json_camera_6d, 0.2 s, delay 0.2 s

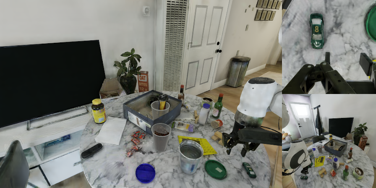R 429 268 614, 1 92 39, -98 -7 19, 55. Camera 579, -3 -90 -44
{"arm": {"position": [0.429, 0.268, 0.614], "rotation": [-0.200, 0.387, -0.900, -0.980, -0.072, 0.187], "gripper": 0.055}}

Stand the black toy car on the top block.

{"arm": {"position": [0.449, 0.267, 0.597], "rotation": [-0.185, 0.307, -0.933, -0.983, -0.044, 0.180], "gripper": 0.055}}
